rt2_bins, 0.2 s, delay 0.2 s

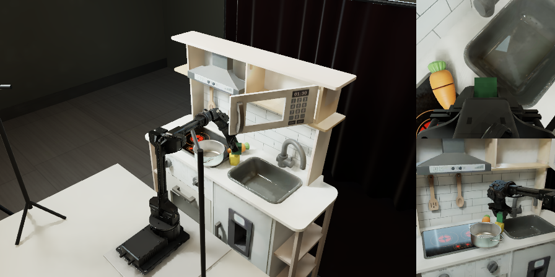R 354 -13 143, 31 -37 -87, -78 -62 -2, 26. Camera -537 -680 870, 63 57 -53, 66 -75 -1

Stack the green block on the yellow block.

0 128 128 125 128 128 128 165
